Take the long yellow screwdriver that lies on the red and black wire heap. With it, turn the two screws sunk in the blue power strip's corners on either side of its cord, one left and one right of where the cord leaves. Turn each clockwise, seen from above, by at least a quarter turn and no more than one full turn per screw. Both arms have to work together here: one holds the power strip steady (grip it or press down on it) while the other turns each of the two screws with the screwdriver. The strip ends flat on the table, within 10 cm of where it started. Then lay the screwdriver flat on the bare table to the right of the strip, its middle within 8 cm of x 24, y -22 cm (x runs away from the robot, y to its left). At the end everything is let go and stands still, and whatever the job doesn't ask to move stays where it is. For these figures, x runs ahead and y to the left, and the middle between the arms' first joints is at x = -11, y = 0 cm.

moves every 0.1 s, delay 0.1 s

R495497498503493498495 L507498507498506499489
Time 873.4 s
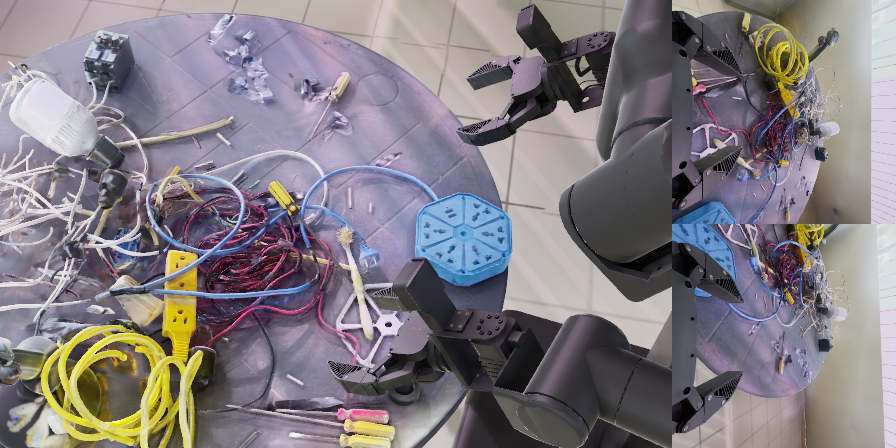C554 R543776500420558517522502597108e671705471 L501773401428554543552500586108e614706329

R491494496506485496495 L514497514497512498489
R486491496508482496489e497504552 L519496521497515498482
R485491496508482496491e493505553 L522498523497515498487e481496480
R483491495508482496488 L524499526497514498484
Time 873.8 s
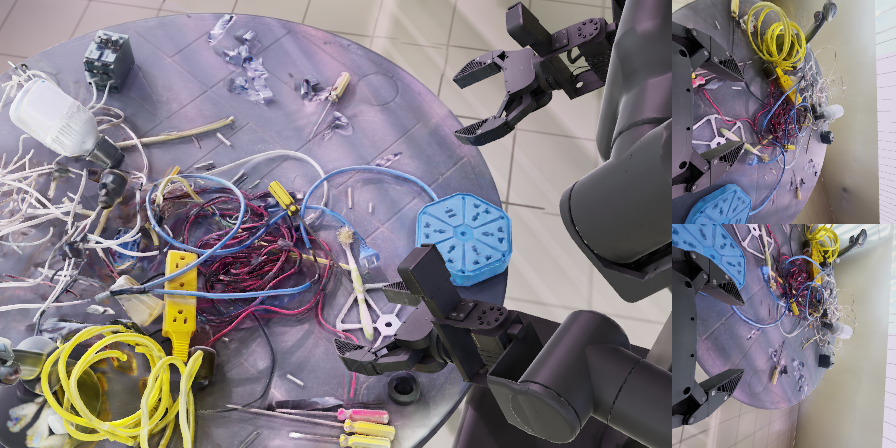C554 R539775497422562504499493600099e670707484 L508772408439558553567502574091e610705324

R483491495507483496491 L526500528497514498489
R487493497505489498495 L517499520498509499493
R487494497505490498492 L516500519498509499489
R486496493505487496493 L522502524498511498491
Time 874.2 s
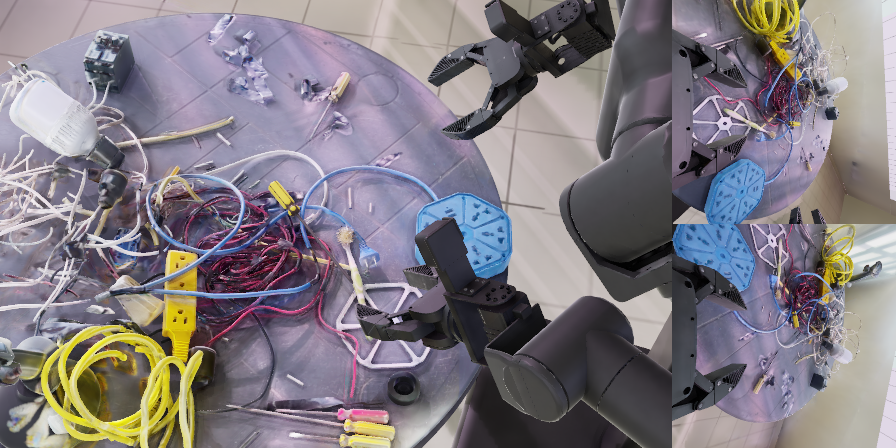C554 R535773495426567495480486597089e664709499 L516773416449562559577504563079e603705320

R486494496505489498495 L519500522499510499493
R485494496505489499491 L519501522498510499489
R485497493505487497493 L523504525497511498491
R485496495505489497495 L519502524499509498494
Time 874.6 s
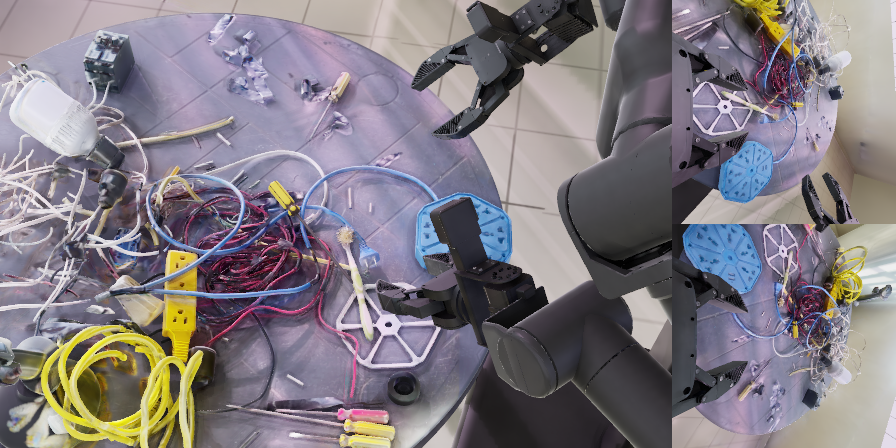C554 R529771493430570487463480591080e656711510 L525774425460566563586504551067e597709318

R484496495505488497491 L519502523499510499489
R482496493505486497493 L522505525498512499491
R484496496505489498495 L519504522499509499493
R483497495505488498492 L518505522498510499489
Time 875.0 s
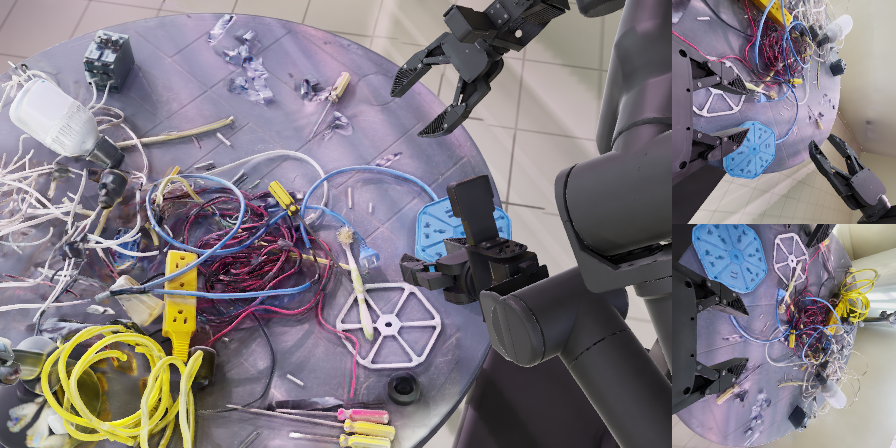C554 R523770491436574480448477582072e644712521 L533775434470568567592503539057e589715320

R481498493506485496493 L523509524497513498491
R483497498506490498494 L516505519498509499493
R481497496506489498491 L515506518498509499489
R480501491506484495493 L520509522497513498491
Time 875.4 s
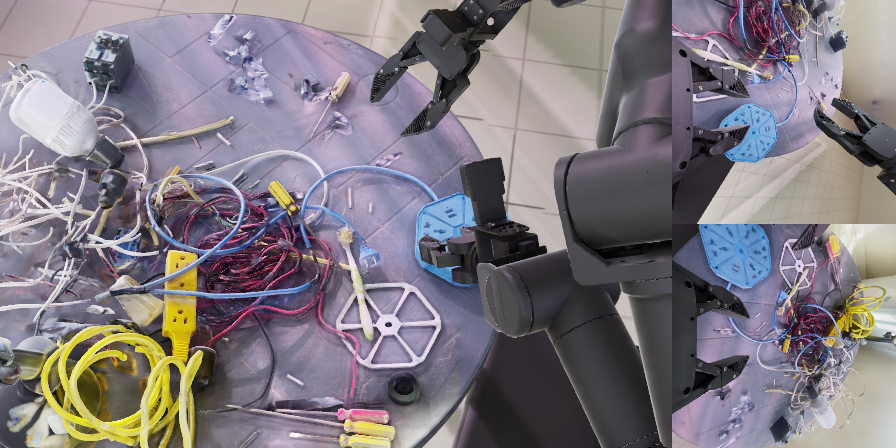C554 R517770487444579475432475569064e629711530 L540779442482571567597502524047e580721324

R473498494508482496489 L519510523497515498485
R473498494508482497492 L516509521497515499489
R473499493508482497488 L507505512498508500493
R474501493508483496491 L501500505
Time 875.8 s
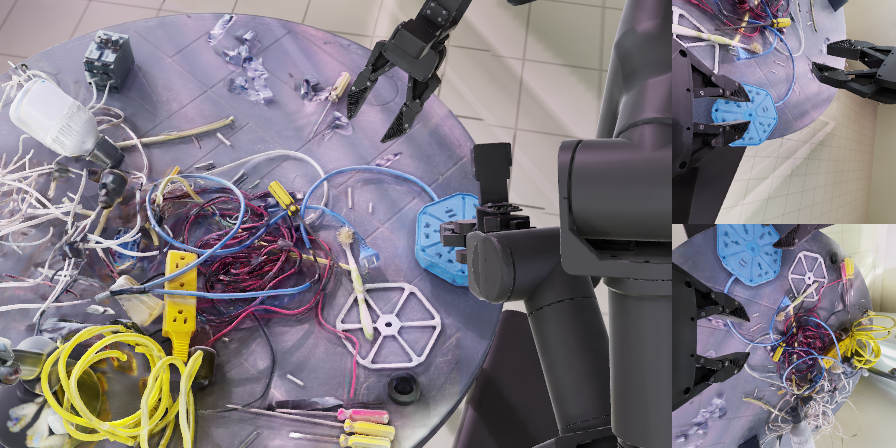C554 R508771484457585470415474546052e611709536 L547782449495575566600500507033e571726329

R473501492507483496488
R474501492507482496491
R475503493508483496494
R475504493508483496500
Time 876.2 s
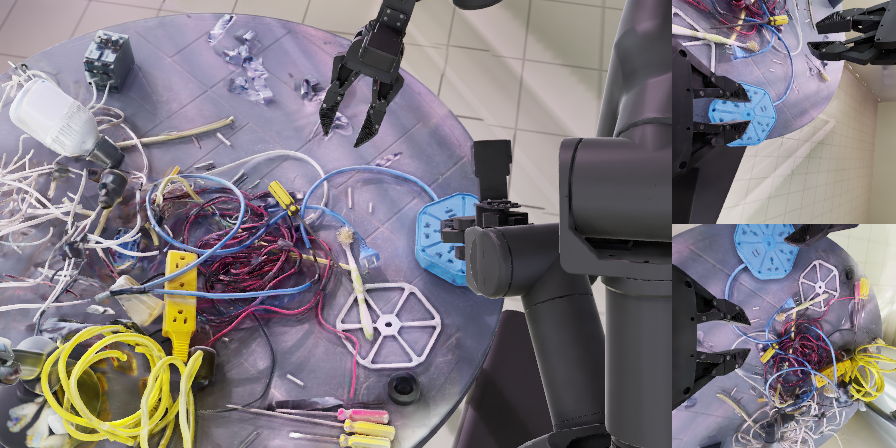C554 R499772481471591471405476521040e594707536 L547783449495575566600500507033e570727330

R476504492507482496500
R477504494507483496500
R478506495508483496500
R479506494508483496500
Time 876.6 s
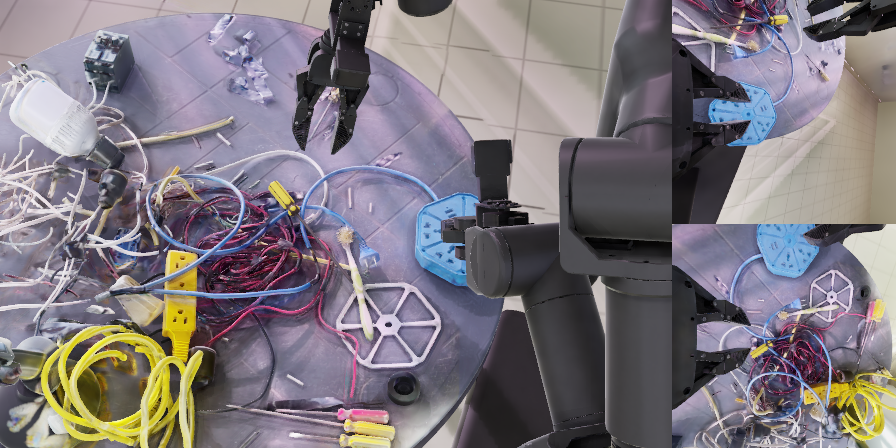C554 R490775477484595474402482493039e579705532 L547783449495575566600500507033e570727330

R480507495508483495500
R482506496507484496500
R488504498504491498500
R491504499504492497500
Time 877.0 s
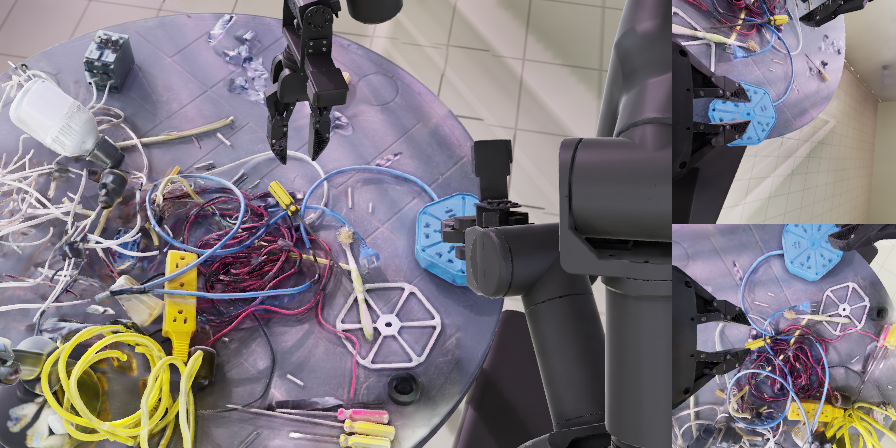C554 R483777475494598480405488472039e566702525 L547783449495575566600500507033e570727330

R493506499505490497500
R491504497504490498500
R494503499503493498500
R495503500503494498500
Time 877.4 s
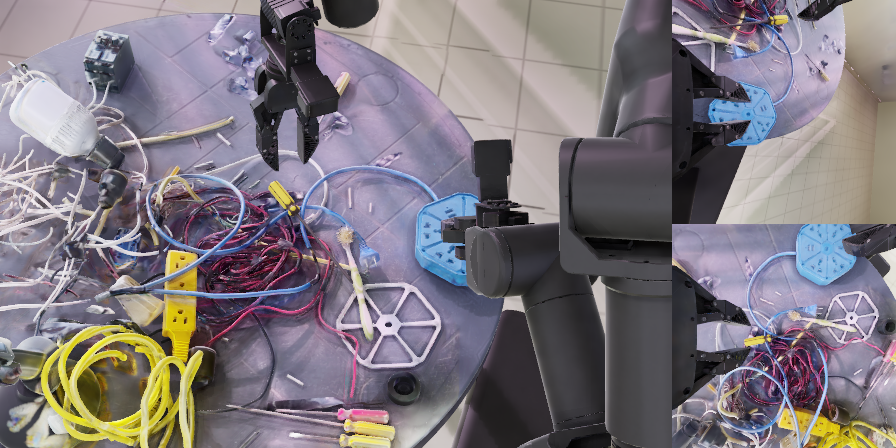C554 R481779474500599485409494459039e559700520 L547783449495575566600500507033e570727330

R495504499504492498500
R495504499504491497500
R494504499504492497500
R496502500503496499500
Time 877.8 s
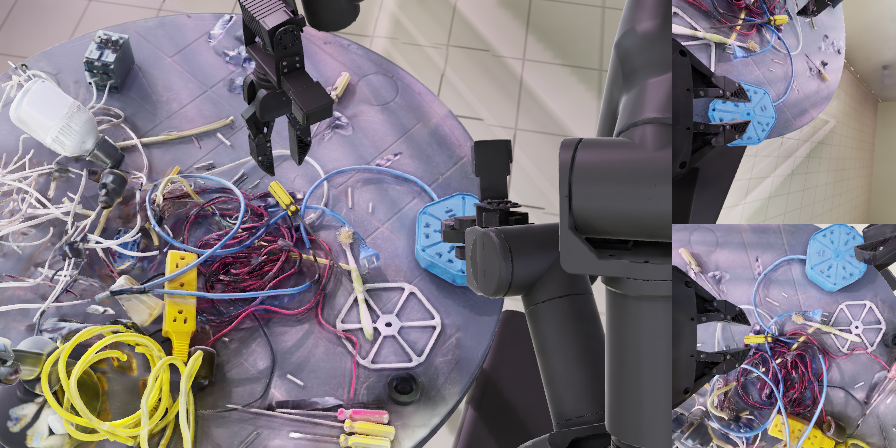C554 R479780474505599490414499448039e555698516 L547783449495575566600500507033e570727330

hold
hold
hold
hold
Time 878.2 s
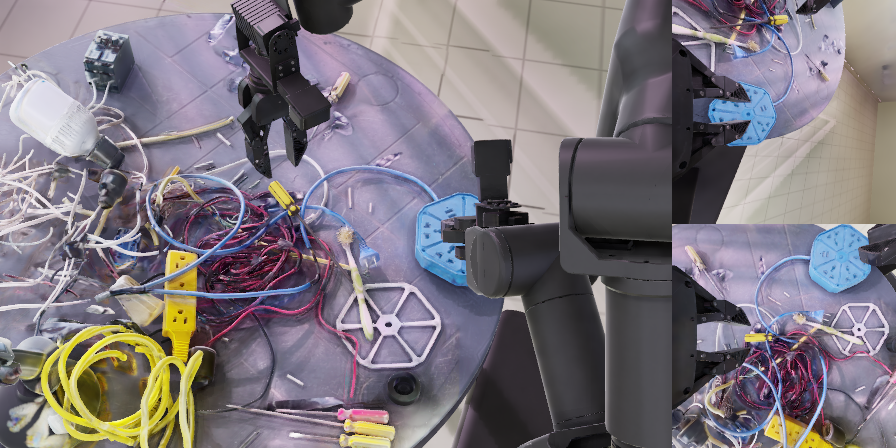C554 R478780473505600491415500447039e553698514 L547783449495575566600500507033e570727330

R502514500500497500500 L501510499
R503524499500495500500 L501518497
R505523497500496499500 L502518495
R504518496 L501514495
R502516497499498500500 L501511497
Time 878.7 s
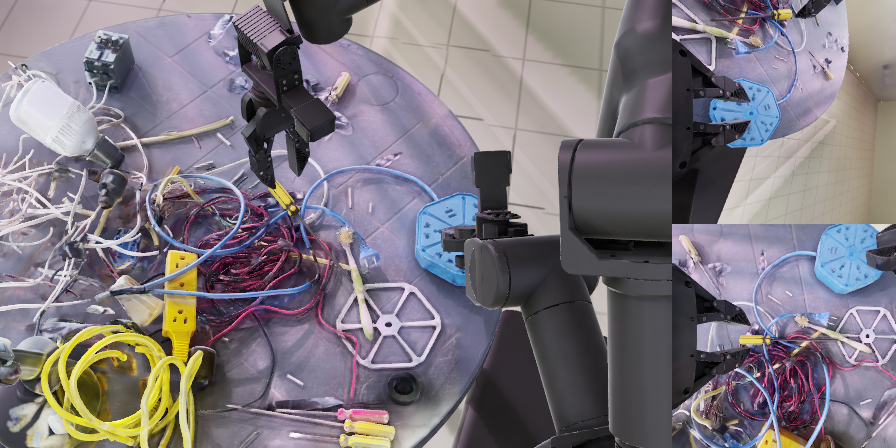C554 R479788473505600492418500443039e553700512 L548788449495574567600501507033e571726329

R503515497 L500510497
R502512498 L500508498
R501508497 L500505498
R501507498 L500504498
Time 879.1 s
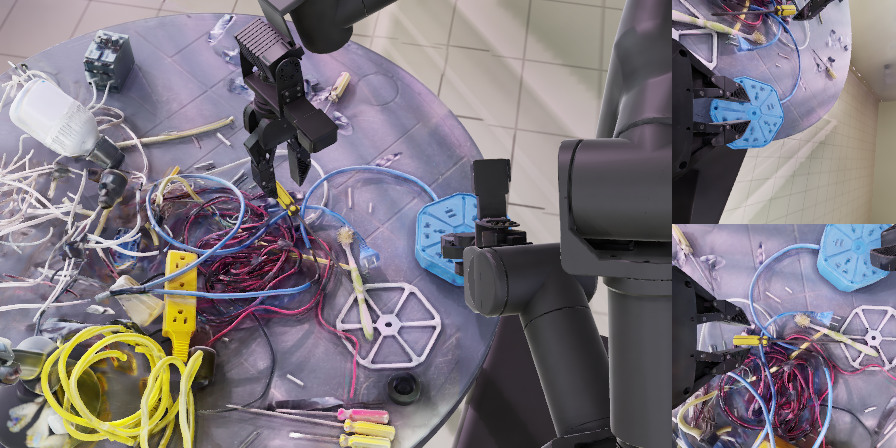C554 R480792473506599492418500442039e552701510 L548791449495574567600501507033e572726329

R501507498 L500504499
R501508497 L500504498
R501508497 L500504499
R501508497 L500504499
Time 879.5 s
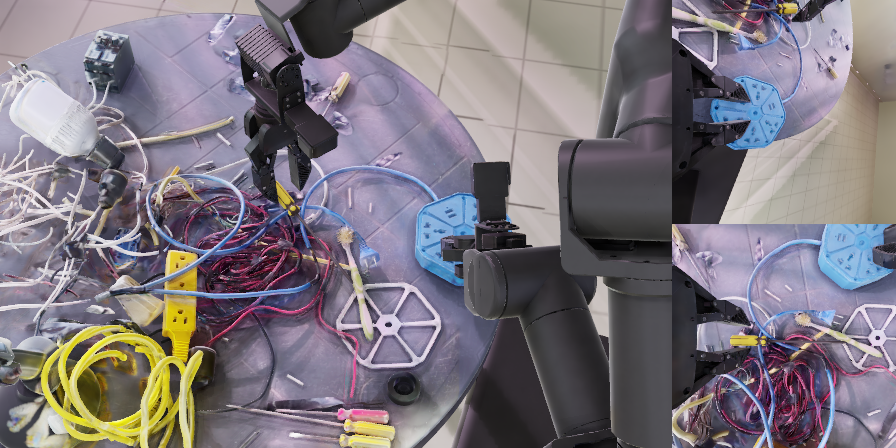C554 R480795473506599492418500442039e552702509 L548792448495574567600501506033e572726329

R501505498500499500461 L500503499
R501502498500499500461 L500502498
R500501498500500500472 L500502498
R500501498500500500483 L500502498
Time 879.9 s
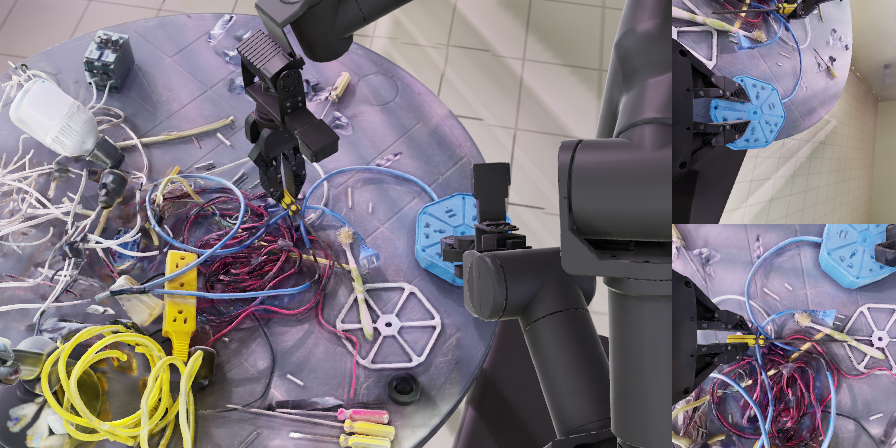C554 R480797473506600492419500442018e552702508 L548792449495574567600501506033e572726329

R500500498500500500483 L500502498
R501500499500500500483 L500502498
L500502498
L500502498
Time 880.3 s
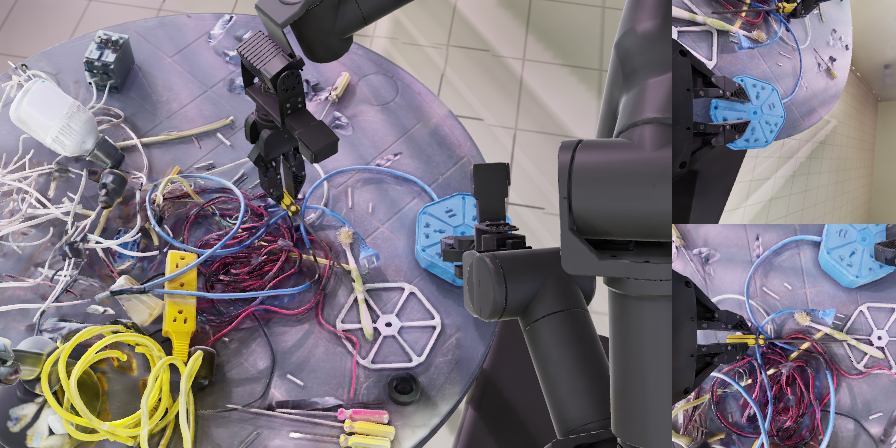C554 R480797472506600492419500442018e552702508 L548792449495574567600500507033e572726329

L500502499
L500502499
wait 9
R500485500 L500502499
R500470500 L500503499
R496467498 L500504499
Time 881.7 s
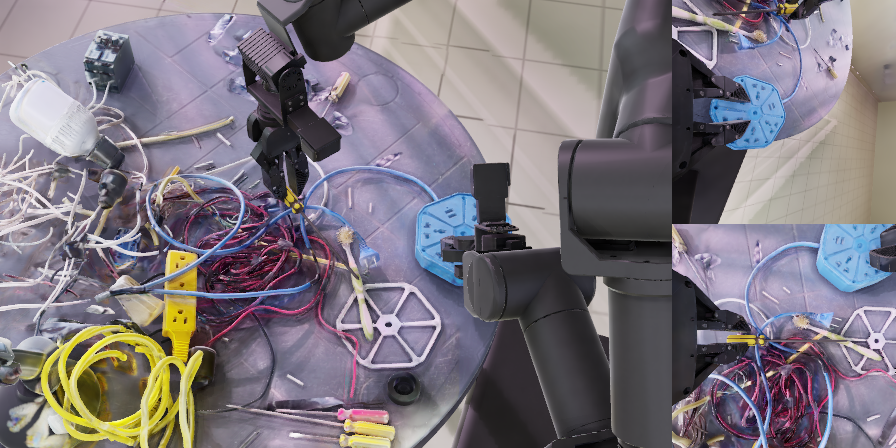C554 R481793473507600493419501442018e553702510 L548792449495574567600500507033e572726329

R492474495496494506490 L500504498
R491481492493488511490 L500504498
R493482494493486513490 L500504498
R494481493493486513490 L500504498
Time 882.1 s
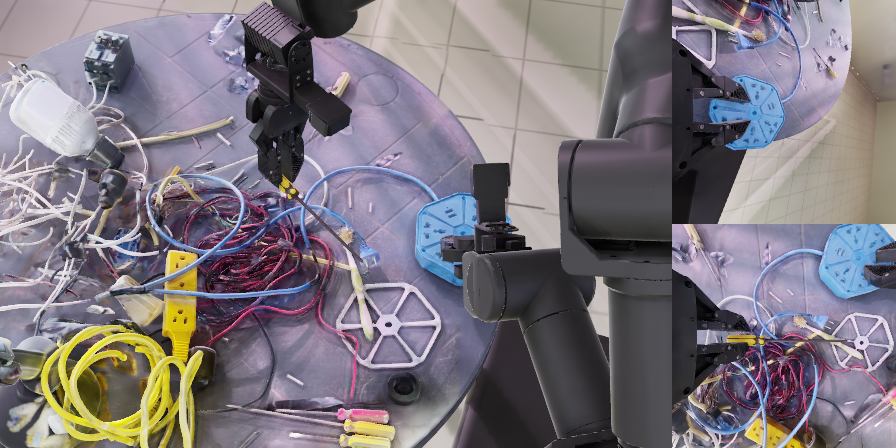C554 R479783470496599486428487432018e556699517 L548792449495574567600500506033e572726329

R495482492493486513490 L500504498
R496483492493486513490 L500503498
R499486492493486513490 L500503498
R500487492493486513490 L500504498
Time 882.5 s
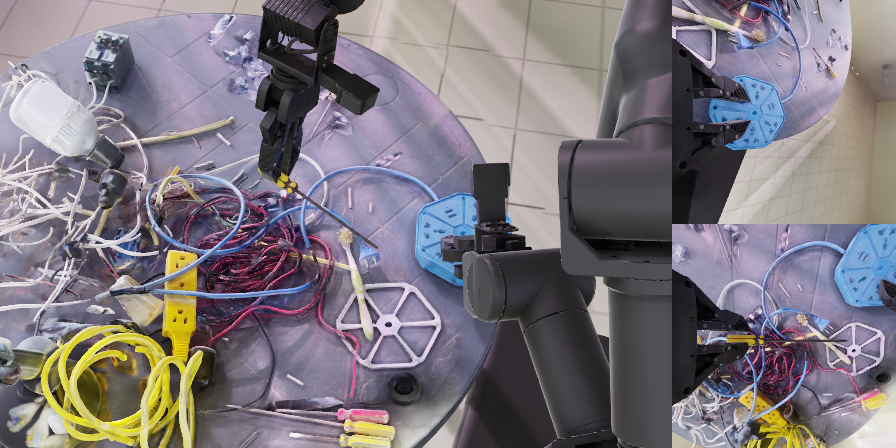C554 R478777467482595473448468421018e560697524 L548792449495574567600500506033e572726329

R502487492493486512490 L500504498
R504486492492486512490 L499503498
R505485492492486513490 L499503497
R506485493493486512490 L500504498
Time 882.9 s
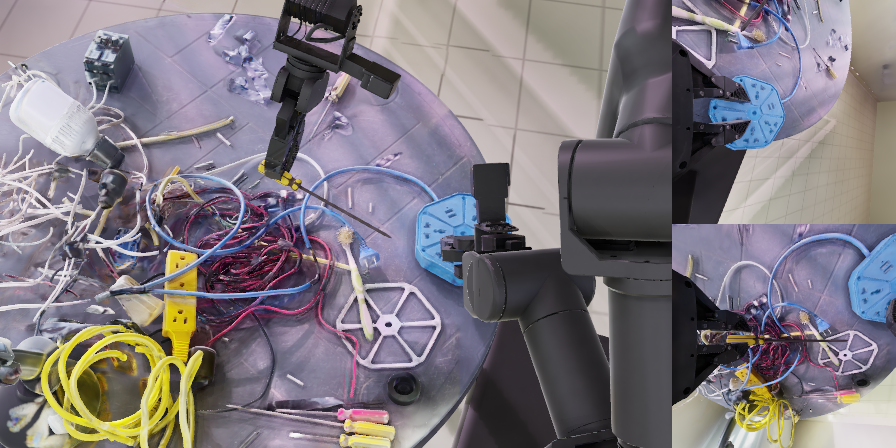C554 R479772463472587459473451417018e565695529 L548792449495574567600500506033e572726329

R509484492493485512490 L500504498
R509482492493486513490 L500503498
R510482493493486512490 L500503497
R512483493493486512490 L500504497
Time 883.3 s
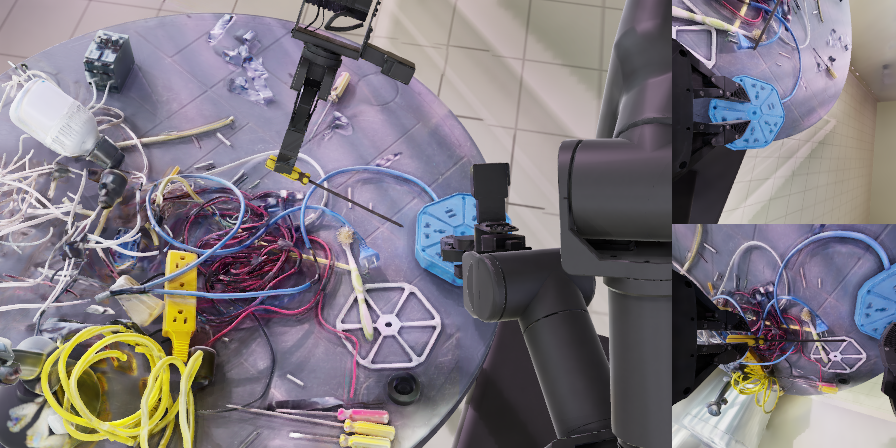C554 R483766460468576444501441419018e570694533 L548792449495574567600500506033e572726329

R513482494493486512490 L500504498
R515482494493486512490 L500503498
R516481494493486512490 L500503498
R517481494493486512490 L499504497
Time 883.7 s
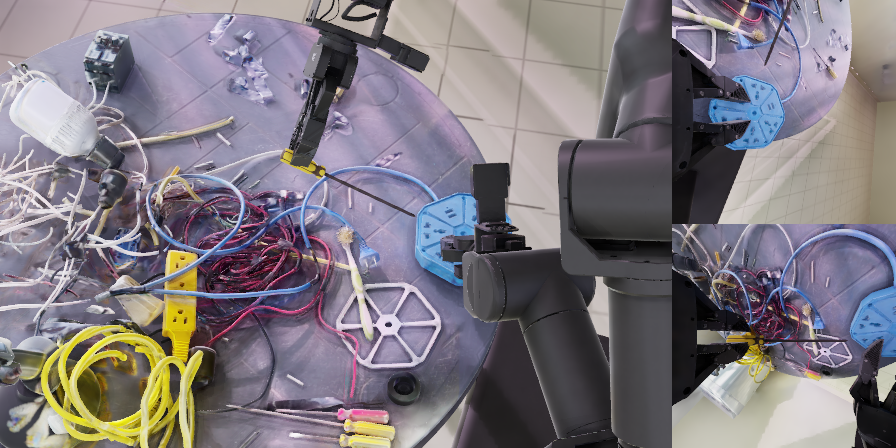C554 R489759458468564430528436429018e575693537 L548792449495574567600500506033e572726329

R517482495493486512490 L499504497
R518482495492486512490 L500503498
R519483496492486512490 L500503498
R521484497493486512490 L500504497
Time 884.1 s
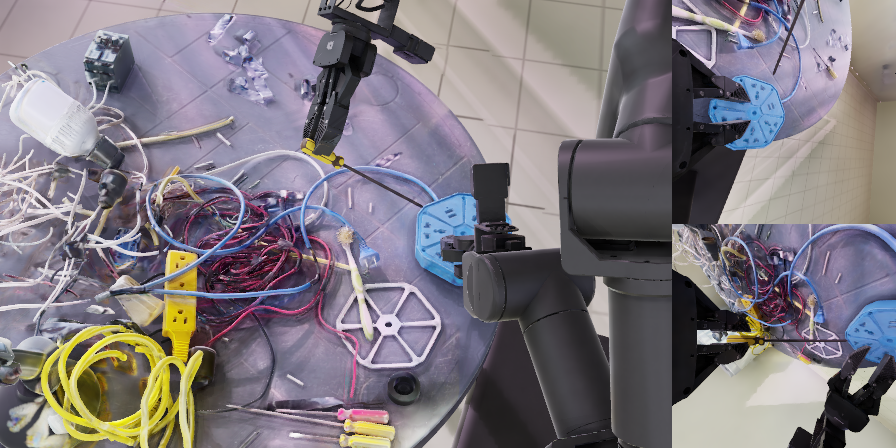C554 R496751456474550417554437445018e581692540 L548792449495574567600500506033e572726329

R522487498493486512490 L499504497
R522489498493486512490 L500503498
R523492499493486512490 L500503498
R524492499493486511490 L500504497
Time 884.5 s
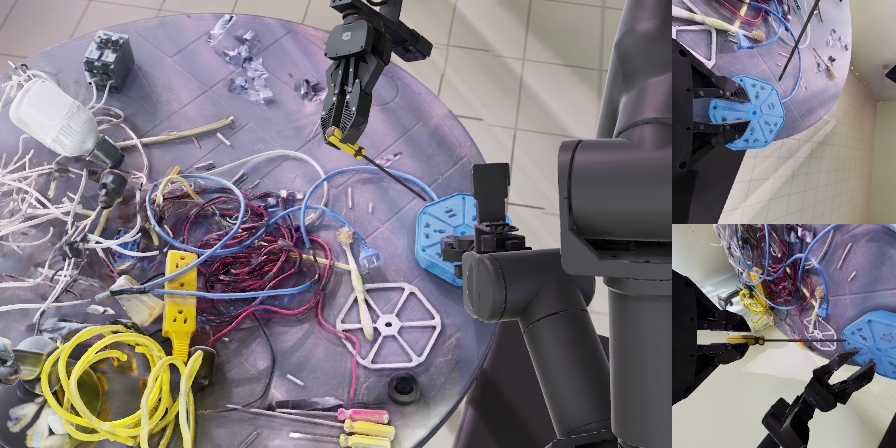C554 R503746456482538409573443462018e585692542 L548792449495574567600500506033e572726329

R524493500493486511490 L499504497
R523493501493486512490 L500503498
R523495503493487511490 L500503498
R523496503493487511490 L500504497
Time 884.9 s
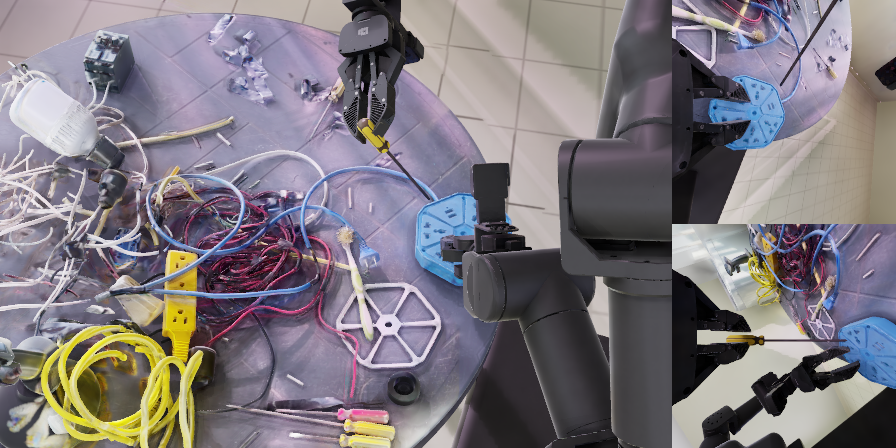C554 R514742456498525403589457487018e589694542 L548792449495574567600500507033e572726329

R522498504493486512490 L499504497
R522498504493486512490 L500503498
R521498504493486511490 L500503498
R520498505493486511490 L500504497
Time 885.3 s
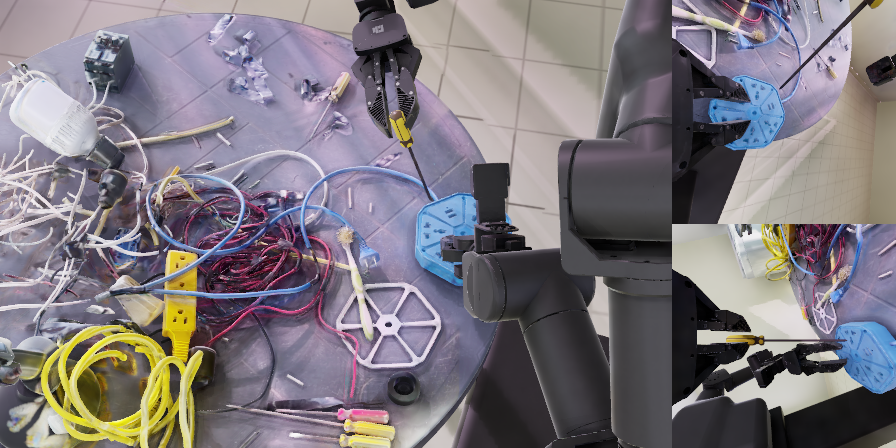C554 R523741458513518402596471507018e589697541 L548792449495574567600500507033e572726329

R518500505493486512490 L499504497
R516501505494488511490 L500503498
R509501503496493507490 L500503498
R507501503496493506490e491500497 L500504497
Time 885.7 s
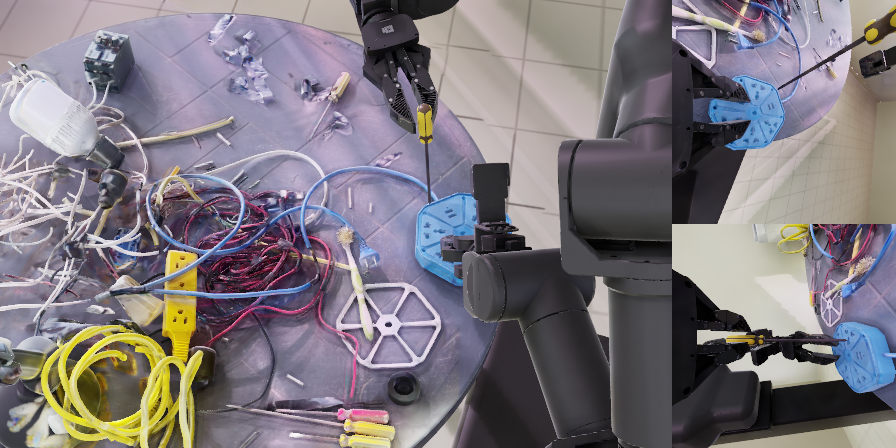C554 R530741460528513405596488527018e587701538 L548792449495574567600500507033e572726329

R508501503496492507490e488499497 L499504497
R508502503497493506490 L500503498
R507501503497494505490 L500503498
R505501502499496502490 L500504497
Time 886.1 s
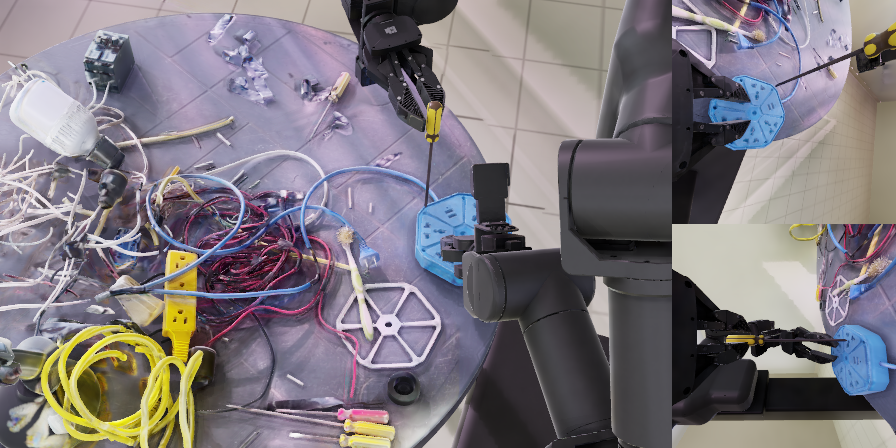C554 R534741462536509407593500536018e583701537 L548792449495574567600500507033e572726329

R502505502 L499504497
R500506501 L500503498
R501507500 L500503498
R500504500 L500504497
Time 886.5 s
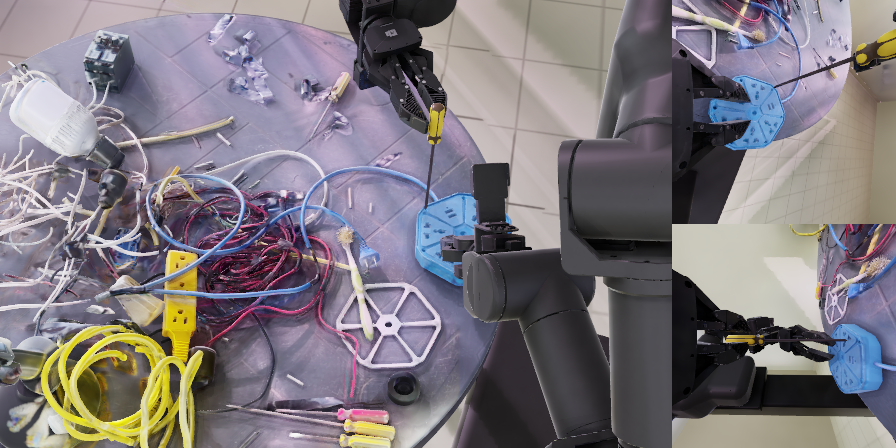C554 R534744462538510408593500538018e580699537 L548792449495574567600500507033e572726329

L499504497
L500503498
L500503498
L500504497
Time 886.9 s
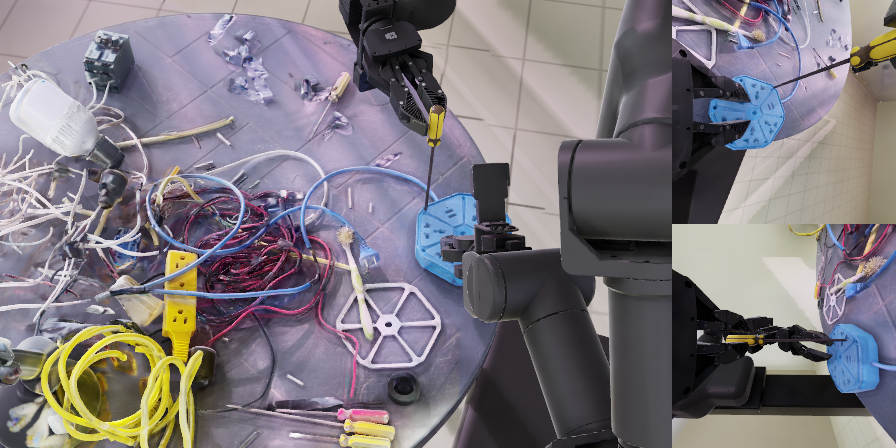C554 R534744462538510408592500538018e580699536 L548792449495574567600500507033e572726329

L499504497
L500503498
L500503498
L500504497
L499504497
L500503498
L500503498
L500504497
L499504497
R502502500502500501490 L500503498
R504505501504500502490 L500503498
R503504501503500501490 L500504497
L499504497
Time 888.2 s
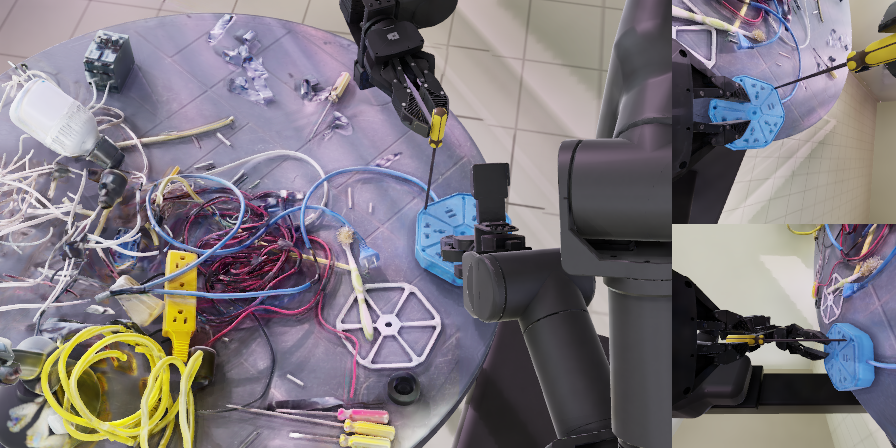C554 R535745462538514409592500539018e580698537 L548792449495574567600500507033e572726329

Re497496501 L500503498
Re497496501 L500503498
L500504497
L499504497
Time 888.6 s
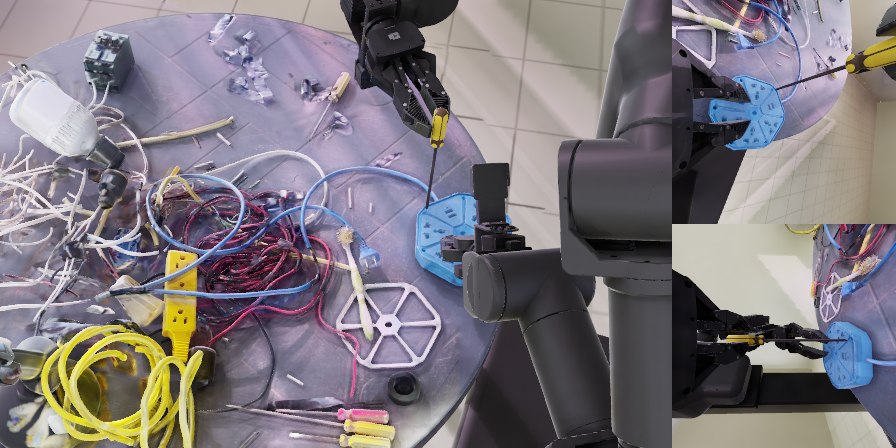C554 R535746462539514409592500539018e580697537 L548792449495574567600500507033e572726329

L500503498
L500503498
L500504497
L499504497
L500503498
L500503498
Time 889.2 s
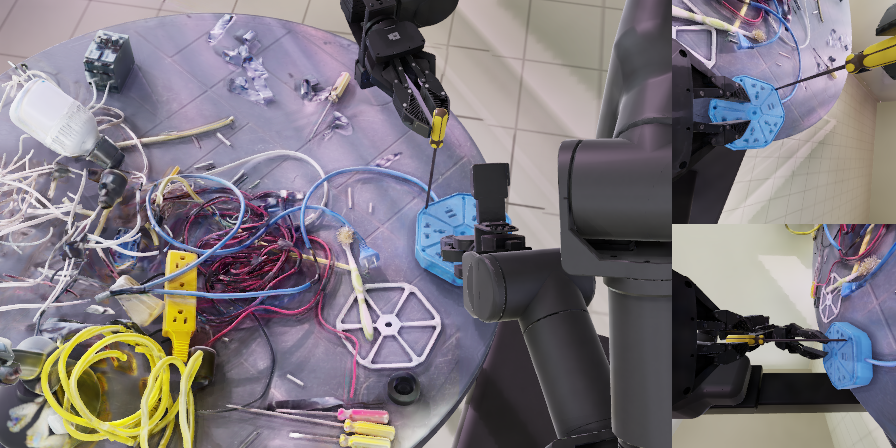C554 R535746462538514409592500539018e580697537 L548792449495574567600500507033e572726329

L500504497
L499504497
R500501500 L500503498
R500502500 L500503498
R500503500 L500504497
R501503500 L499504497
R501503500 L500503498
R501503500e494494500 L500503498
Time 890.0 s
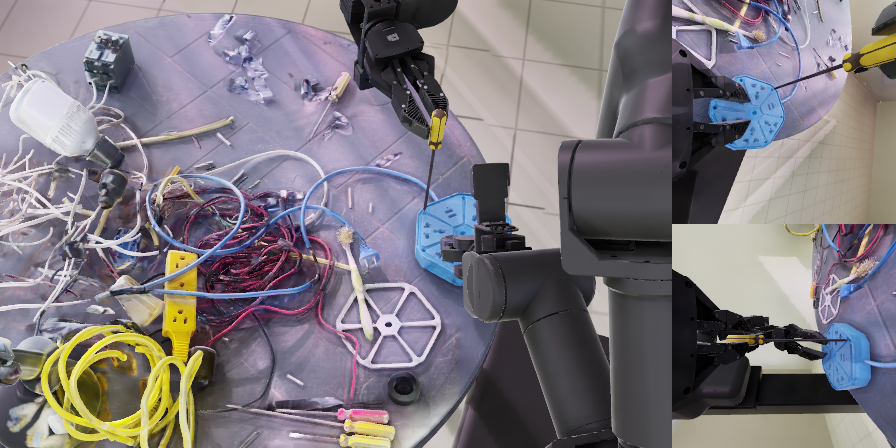C554 R535746462538514408592500538018e579697537 L548792449495574567600500507033e572726329

R502502500e493493500 L500504497
R501503501 L499504497
R500502501 L500503498
R500503500 L500503498
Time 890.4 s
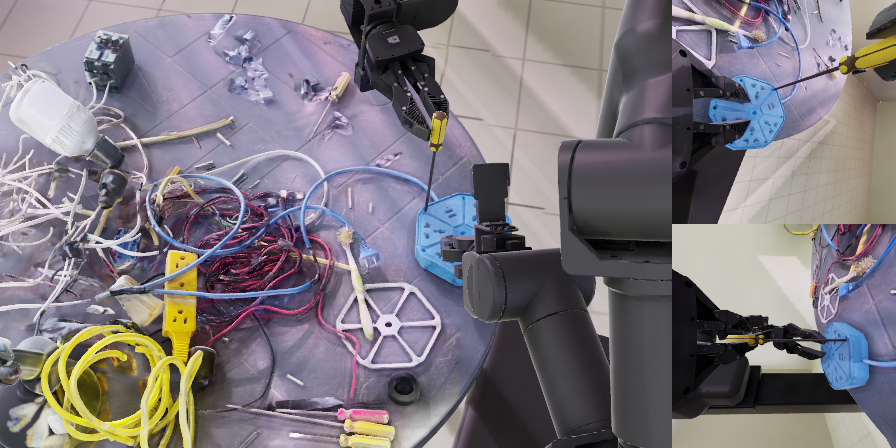C554 R535747462538514409592500538018e577696537 L548792449495574567600500507033e572726329

R501503500 L500504497
R501502500 L499504497
R501502501e494495499 L500503498
R501502500e492494499 L500503498
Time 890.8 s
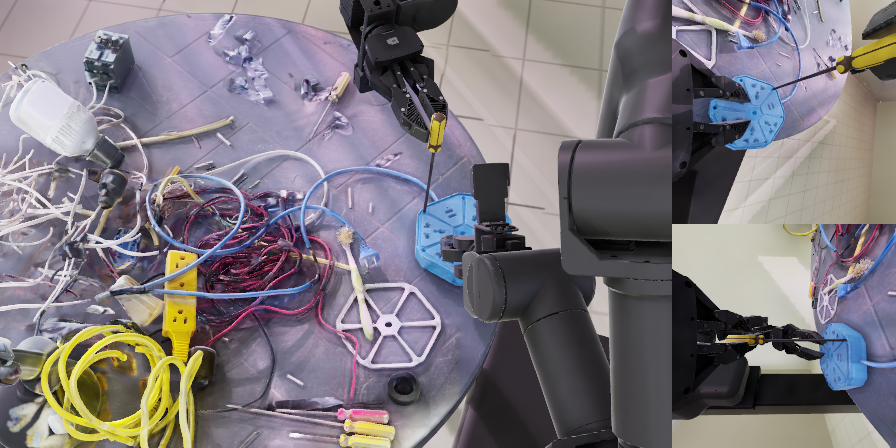C554 R535748462538514408592500538018e577696536 L548792449495574567600500507033e572726329

R501504501 L500504497
R501503501 L499504497
R501503501 L500503498
R502503500 L500503498
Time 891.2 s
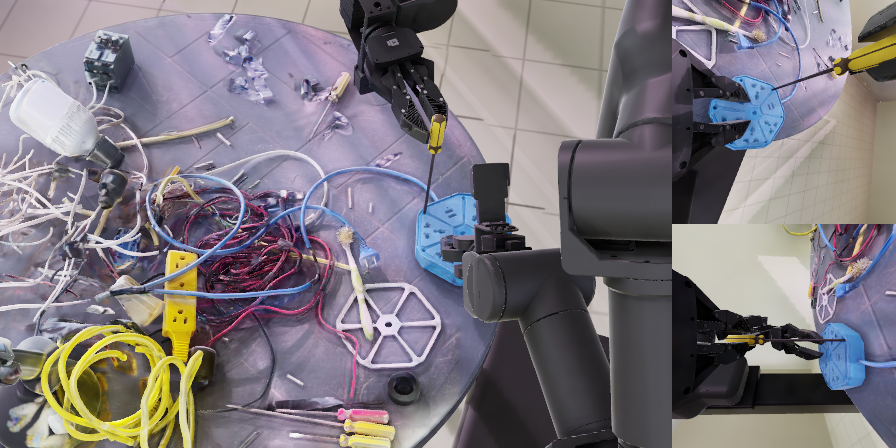C554 R535749462538514409592500538018e575695536 L548792449495574567600500507033e572726329

R502503500 L500504497
R502503500e496497499 L499504497
R502503500e496497499 L500503498
R502503501 L500503498
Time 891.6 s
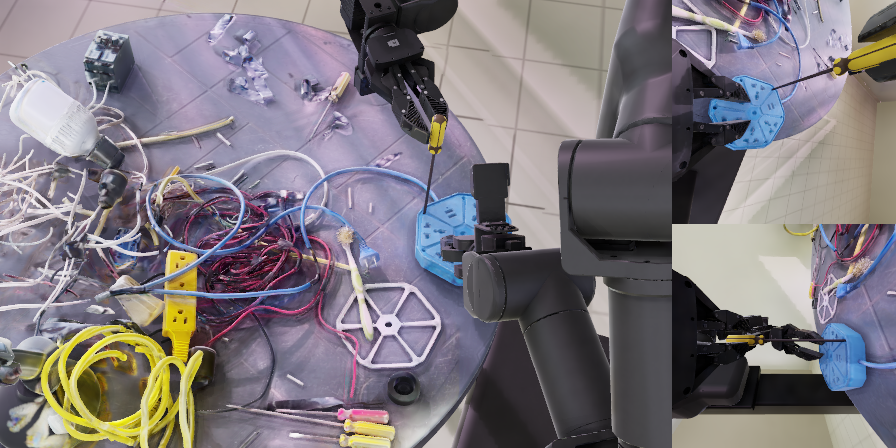C554 R535749462538513408592501538018e575695536 L548792449495574567600500507033e572726329

R501503501 L500504497
R501503501 L499504497
R501503501 L500503498
R501502501 L500503498
R501502501 L500504497
R501503501 L499504497
R501503501 L500503498
R501502501 L500503497
R501502501 L500504497
R501503501501508500490 L500504498
R501503501500517500490 L500503498
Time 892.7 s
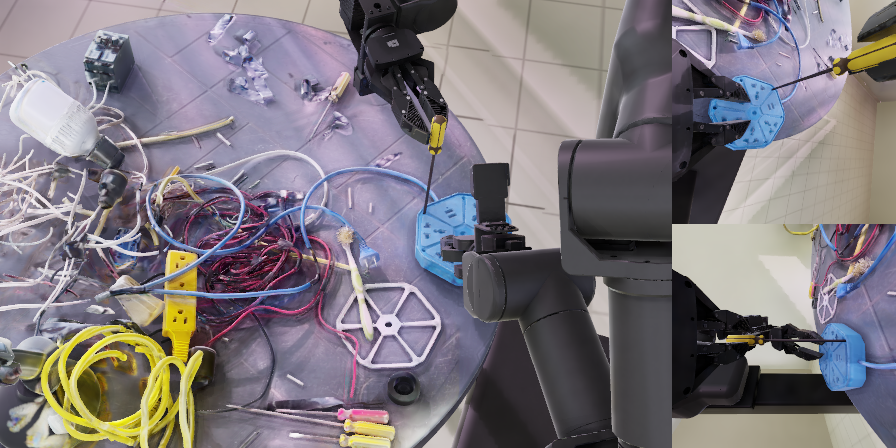C554 R535749462536514408593501537018e576694537 L548792449495574567600500507033e572726329

R502502503500520499490 L500503497
R503502503501519499490 L499504497
R504502502501519499490 L500504497
R504502502500520498490 L500503497
